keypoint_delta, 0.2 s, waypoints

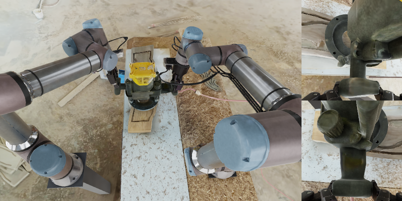R 131 799 556, -14 98 -15, -6 14 99, 63. L -166 794 567, 25 90 -35, 6 -38 -92, 60. Camera 990, 1 86 51, 100 -1 0

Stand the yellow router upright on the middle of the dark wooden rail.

R502507594497506540503494461 L503505594497515536502485461
